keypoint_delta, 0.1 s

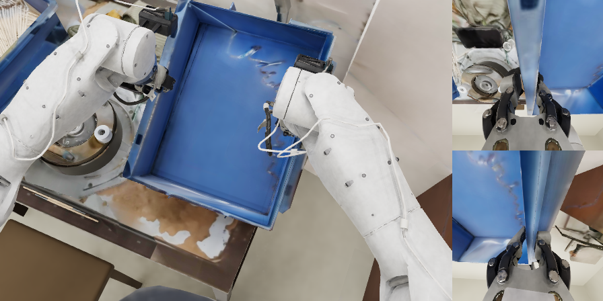R 142 798 355, 8 97 25, 94 1 -33, 11. L -137 796 465, 12 95 29, 93 -1 -36, 21. Camera 996, 0 93 37, 100 0 0

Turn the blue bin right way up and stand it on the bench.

R494510495504506475483505481 L495508497473506492512505478
